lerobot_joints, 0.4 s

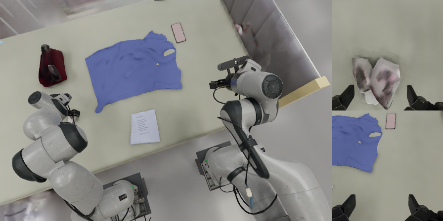R joints -2 -64 -10 -162 -6 127 -6, 350 -362 404, 49 0 -87, -1 -100 0, 89. L joints 5 31 13 -118 -14 146 43, 548 488 33, -2 -2 -100, -27 -96 3, 89. Camera 76 3 1226, 25 -9 -96, -32 -95 0
{"right_j1.pos": -1.8, "right_j2.pos": -64.0, "right_j3.pos": -10.3, "right_j4.pos": -162.4, "right_j5.pos": -6.1, "right_j6.pos": 127.4, "right_j7.pos": -6.4, "right_grip.pos": 100, "left_j1.pos": 5.1, "left_j2.pos": 31.5, "left_j3.pos": 13.4, "left_j4.pos": -118.0, "left_j5.pos": -13.7, "left_j6.pos": 146.2, "left_j7.pos": 43.4, "left_grip.pos": 100}

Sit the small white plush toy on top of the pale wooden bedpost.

{"right_j1.pos": -1.8, "right_j2.pos": -64.0, "right_j3.pos": -10.3, "right_j4.pos": -162.4, "right_j5.pos": -6.1, "right_j6.pos": 127.4, "right_j7.pos": -6.4, "right_grip.pos": 100, "left_j1.pos": 5.0, "left_j2.pos": 32.3, "left_j3.pos": 13.4, "left_j4.pos": -118.1, "left_j5.pos": -13.8, "left_j6.pos": 148.6, "left_j7.pos": 42.9, "left_grip.pos": 55}
